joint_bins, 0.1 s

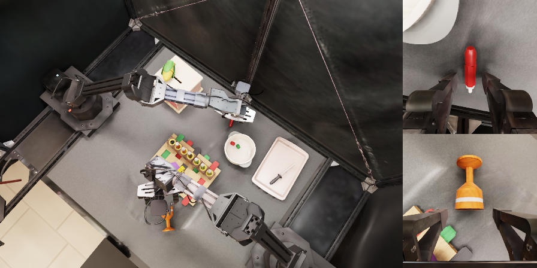R joints 3 39 -16 22 87 -137, -104 -31 59, -36 -35 -87, -70 71 1, 59. L joints 29 56 -48 15 79 -83, 332 -22 13, 25 8 -97, -33 94 0, 33. Camera -63 -174 1107, 22 18 -96, 61 -79 -1

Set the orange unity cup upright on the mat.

130 128 132 129 123 127 246 128 128 128 128 128 128 140
